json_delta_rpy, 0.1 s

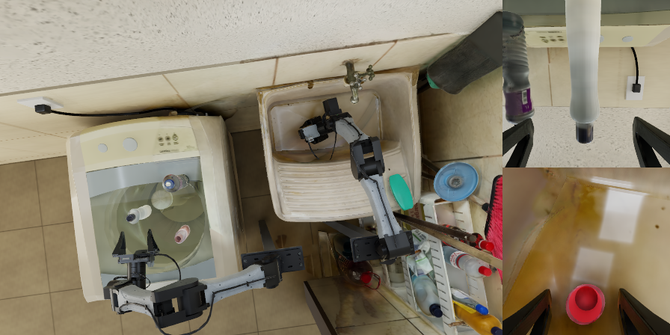R 456 -41 -145, -4 60 -80, 96 25 14, 59. L 161 623 224, 98 -6 -19, 6 100 -1, 87. Camera 287 228 1379, 4 -1 -100, -14 -99 0

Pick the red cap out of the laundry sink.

{"left": {"position": {"x": 1.1, "y": -0.1, "z": 0.6}, "rotation": {"roll": 0.1, "pitch": -0.2, "yaw": -0.1}}}
